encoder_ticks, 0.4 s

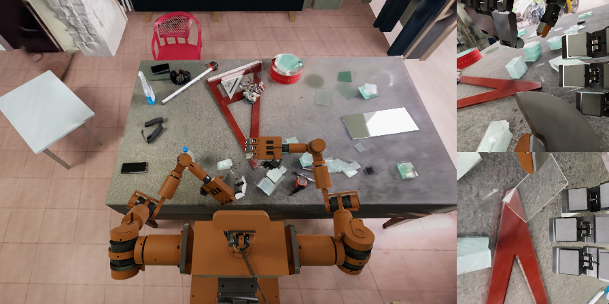R joints 148 -73 -113 -60 -64 -80 89, 517 -132 160, 21 -10 -97, -78 -62 -11, 33, tips -134 -52 132, -145 -103 127, -108 -120 125, -86 -144 112. L joints -122 -82 -62 82 -82 -104 -29, 414 45 106, 91 -24 -33, -19 -97 16, 49, tips -131 57 132, -159 129 123, -115 139 127, -91 163 116. Camera -110 28 1374, 49 1 -87, 0 -100 -1
3727,1221,766,1368,1317,1135,3060,33,-134,-52,132,-145,-103,127,-108,-120,125,-86,-144,112,663,1116,1348,2976,1111,867,1714,49,-131,57,132,-159,129,123,-115,139,127,-91,163,116

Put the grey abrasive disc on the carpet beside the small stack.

3721,1222,768,1363,1319,1136,3062,32,-134,-52,132,-145,-103,127,-108,-119,125,-85,-144,112,719,1117,1290,2998,1104,920,1660,48,-131,57,132,-159,129,124,-116,139,127,-91,163,116
